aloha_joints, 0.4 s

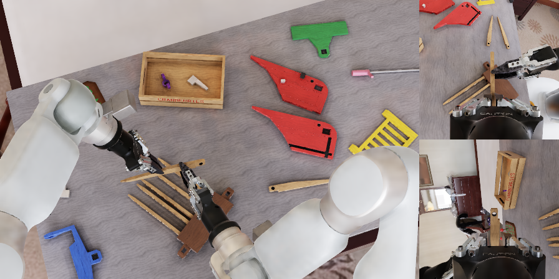R joints 55 76 -117 129 -96 29 -76, 504 -12 282, 92 26 -30, -33 5 -94, 28. L joints -61 -72 109 -65 -81 22 74, 514 36 286, -29 -44 -85, -95 0 33, 7. Camera 164 15 1458, 32 -8 -95, -25 -97 0
[-1.065, -1.260, 1.894, -1.137, -1.409, 0.387, 1.288, 0.07, 0.966, 1.326, -2.033, 2.254, -1.683, 0.513, -1.318, 0.28]

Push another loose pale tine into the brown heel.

[-1.065, -1.260, 1.894, -1.137, -1.409, 0.387, 1.288, 0.00, 0.970, 1.319, -2.032, 2.293, -1.665, 0.521, -1.355, 0.30]
